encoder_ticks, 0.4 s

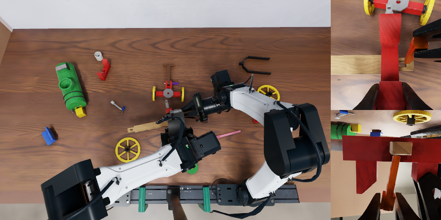R joints 14 109 59 -35 -75 93, 273 -22 134, -20 94 -27, -98 -21 -4, 12. L joints -65 96 61 -45 -39 -74, 225 2 122, 64 14 -76, 19 -98 -1, 20. Camera 56 27 794, 34 0 -94, 0 -100 0
2206,3287,2719,1647,1200,3108,12,1307,3142,2742,1541,1607,1207,20

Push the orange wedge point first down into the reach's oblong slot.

2211,3285,2725,1627,1189,3096,0,1308,3144,2742,1539,1613,1202,5
